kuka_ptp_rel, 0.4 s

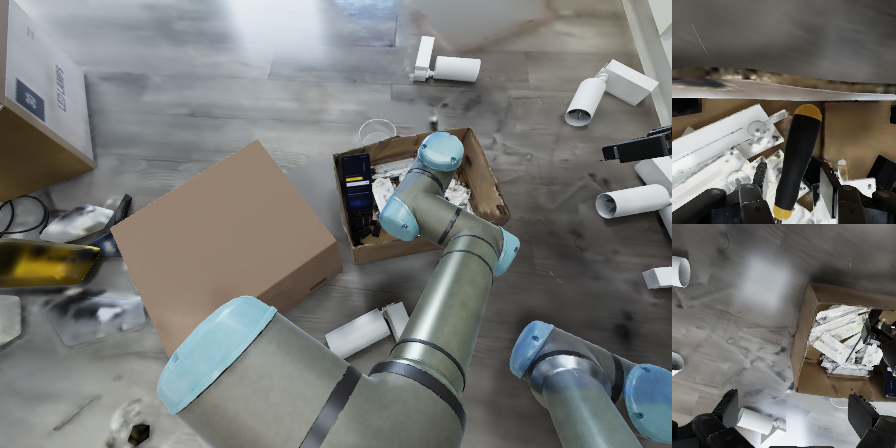R joints 45 -126 111 -94 -70 -42, 377 -365 410, 46 3 -89, -1 100 2, 88. L joints 38 -62 95 -123 -90 -43, 488 -109 66, 0 0 -100, 15 99 0, 46. Camera 215 137 862, 39 -5 -92, -31 -95 -8

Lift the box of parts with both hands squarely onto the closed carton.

L: PTP_REL {A1 6.54, A2 -2.58, A3 -4.78, A4 7.37, A5 -0.02, A6 6.55}
L: GRIP(46.2)
